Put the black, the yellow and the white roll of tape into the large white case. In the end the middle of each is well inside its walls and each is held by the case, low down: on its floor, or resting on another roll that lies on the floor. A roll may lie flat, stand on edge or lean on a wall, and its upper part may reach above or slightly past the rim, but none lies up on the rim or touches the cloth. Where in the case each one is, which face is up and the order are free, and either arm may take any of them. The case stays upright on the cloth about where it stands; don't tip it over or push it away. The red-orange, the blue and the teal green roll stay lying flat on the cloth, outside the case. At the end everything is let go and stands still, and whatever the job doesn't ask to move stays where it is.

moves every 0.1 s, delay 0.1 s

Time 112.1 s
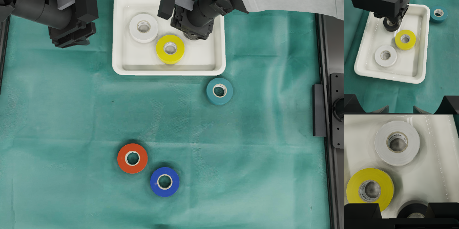C580 R526702337457590507524504597018 L459668320555584506512499401041

R499497501
R499497501501500501524
R499497501501500501524
R499490501502500502522
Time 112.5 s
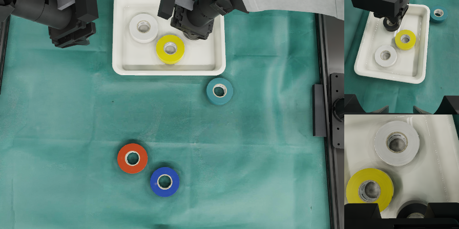C580 R525702337457590507524504597030 L459668320555584506512499401041

R498483501502500504500
R495465502504500507500
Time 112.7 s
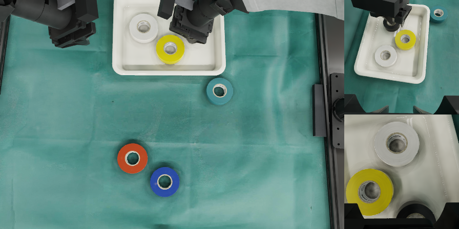C580 R525702337457590507524504597042 L459668320555584506512499401041

R492449504506500511500
R503435499506500511500
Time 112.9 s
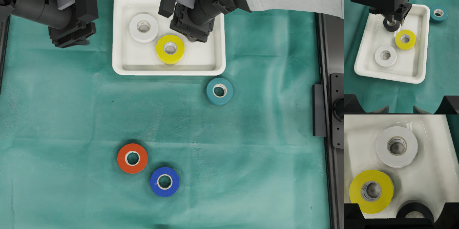C580 R525698338454588509524503597042 L459668320555584506512499401041

R515430492505500509500
R534440482504500507500
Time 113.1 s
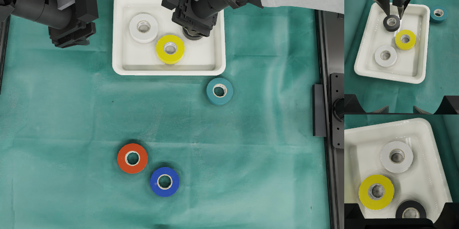C580 R525688338449585512524501597042 L459668320555584506512499401041

R546454476503500507500
R551471474502500504500
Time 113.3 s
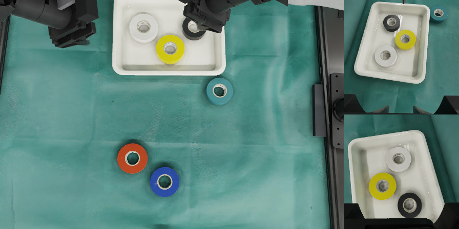C580 R533675334444581514524499597042 L459668320555584506512499401041

R547481476501500503500
R528490485
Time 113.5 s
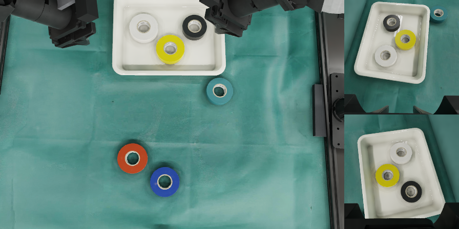C580 R539672330442580515524499597042 L459668320555584506512499401041

R513497492
R504501497
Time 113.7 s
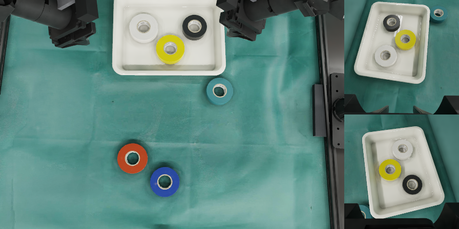C580 R543670328441579516524499597042 L459668320555584506512499401041

R503503497
R503502498
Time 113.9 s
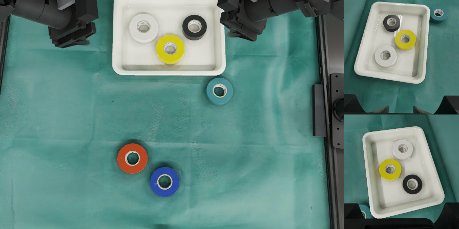C580 R544670328441579516524499597042 L459668320555584506512499401041

R502502498
R502501498
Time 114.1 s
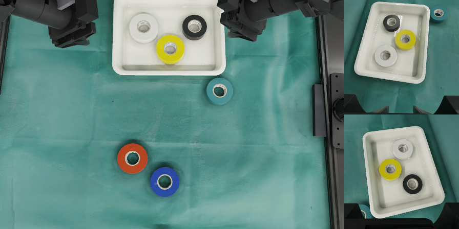C580 R544670328441579516524499597042 L459668320555584506512499401041

R502500499
hold
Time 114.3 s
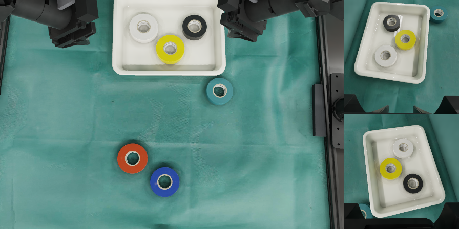C580 R544670328442580515524499597042 L459668320555584506512499401041

hold
hold
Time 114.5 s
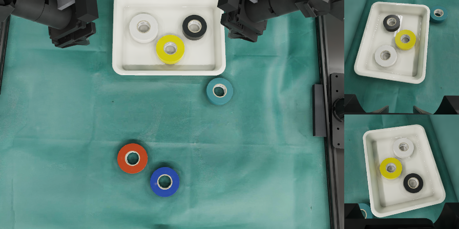C580 R544671328442580515524499597042 L459668320555584506512499401041

hold
hold
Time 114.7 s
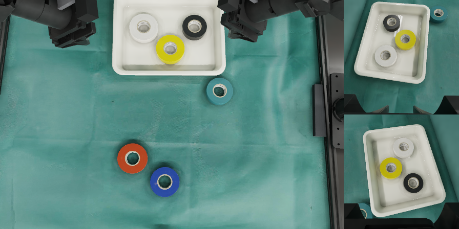C580 R544671328442580515524499597042 L459668320555584506512499401041

hold
hold
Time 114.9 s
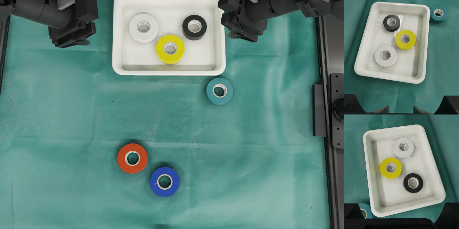C580 R544670328442580515524499597042 L459668320555584506512499401041

hold
hold
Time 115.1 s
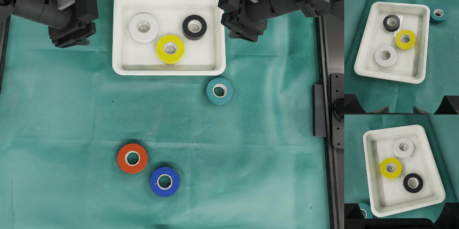C580 R544670328442580515524499597042 L459668320555584506512499401041

hold
hold
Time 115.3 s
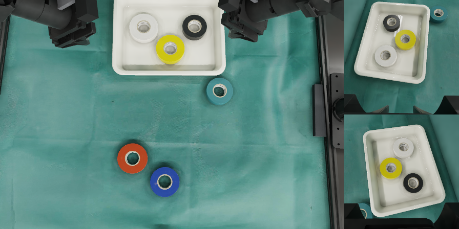C580 R544670328442580515524499597042 L459668320555584506512499401041

hold
hold
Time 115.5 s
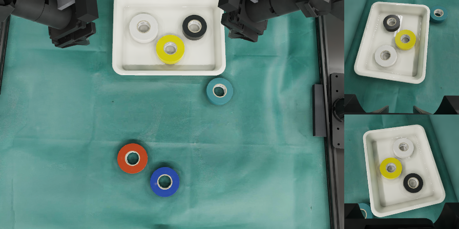C580 R544670328442580515524499597042 L459668320555584506512499401041

done
